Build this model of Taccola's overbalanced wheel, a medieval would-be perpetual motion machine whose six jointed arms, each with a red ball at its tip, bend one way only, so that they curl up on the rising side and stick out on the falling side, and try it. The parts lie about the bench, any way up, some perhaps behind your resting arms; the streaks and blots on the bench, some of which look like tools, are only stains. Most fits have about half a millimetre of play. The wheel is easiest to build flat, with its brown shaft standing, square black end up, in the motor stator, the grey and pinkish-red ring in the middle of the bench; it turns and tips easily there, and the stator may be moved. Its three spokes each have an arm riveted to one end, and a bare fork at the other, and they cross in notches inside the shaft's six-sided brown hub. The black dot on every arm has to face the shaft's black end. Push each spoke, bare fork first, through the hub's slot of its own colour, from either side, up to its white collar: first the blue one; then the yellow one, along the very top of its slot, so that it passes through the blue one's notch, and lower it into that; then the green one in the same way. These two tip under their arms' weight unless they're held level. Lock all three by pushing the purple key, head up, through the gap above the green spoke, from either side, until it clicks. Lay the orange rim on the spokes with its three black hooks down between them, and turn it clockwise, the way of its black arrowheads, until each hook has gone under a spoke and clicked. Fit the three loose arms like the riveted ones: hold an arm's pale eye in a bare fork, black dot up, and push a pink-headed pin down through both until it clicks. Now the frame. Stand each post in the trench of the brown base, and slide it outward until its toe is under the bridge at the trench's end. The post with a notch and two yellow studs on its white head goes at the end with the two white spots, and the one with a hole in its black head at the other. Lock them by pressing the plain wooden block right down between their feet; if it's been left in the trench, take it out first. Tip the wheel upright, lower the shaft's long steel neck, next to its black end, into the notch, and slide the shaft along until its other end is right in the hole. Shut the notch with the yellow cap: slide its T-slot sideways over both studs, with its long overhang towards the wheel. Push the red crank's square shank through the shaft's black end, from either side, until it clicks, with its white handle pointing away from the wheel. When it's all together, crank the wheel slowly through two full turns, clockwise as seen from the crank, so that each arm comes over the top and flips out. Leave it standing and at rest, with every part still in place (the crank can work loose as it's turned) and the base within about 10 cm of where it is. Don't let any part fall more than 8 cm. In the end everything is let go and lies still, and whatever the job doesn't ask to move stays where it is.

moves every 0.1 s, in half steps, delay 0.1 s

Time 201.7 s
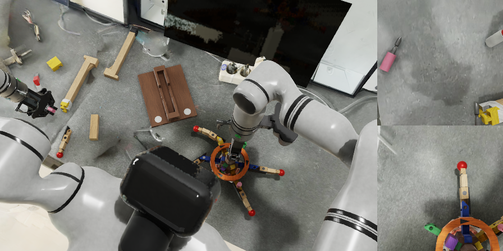C568 R530714317500600500480500402024e567614282 L402737357524597508549480585011e379620310

L558484494500494487490e495502487
L570486483499492485490
L544490490499494489490
R500502500500480500490 L543488495499496489490
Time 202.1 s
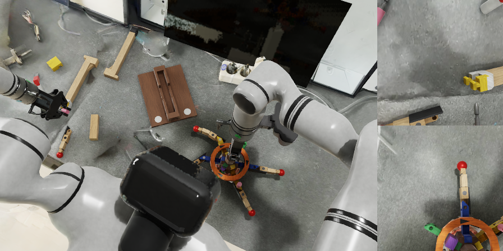C568 R530714317500600500480500402024e567614282 L414734355533594509543477587011e378619308

R500502500500462500490 L557486492498494488490
R499502498499458498490 L573484488496494484490
R501502497499472498490 L546490493499496489490
R501502497499472498490 L547490495500496491490
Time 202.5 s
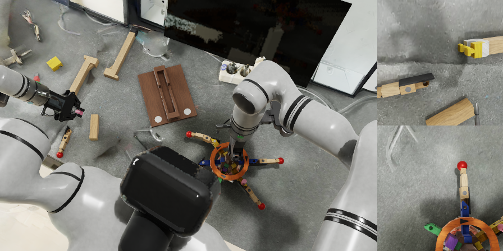C568 R530714317500600500504500400024e567615282 L425731353541591508537475589011e378619308

R503502496500462500490 L561488490498494488490
R503502496500458500490 L570486487499496485490e498518492
R503502496499472498490 L549490494499496489490e498518492
R504502498499472498490 L547492491497498490490
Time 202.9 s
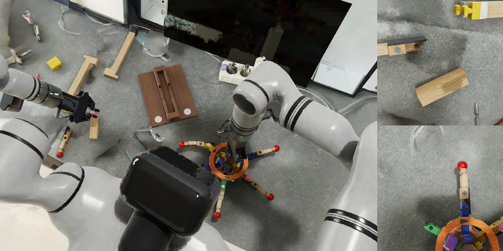C568 R530714317500600501529501404024e567615282 L437729351548587509532473591011e378621307

R504502498499460498490 L561490490498496488490
R505502497499458498490 L576486489498496483490
R504502500499472498490 L548492492499498489490
R504502500499472498490 L549492494499496489490
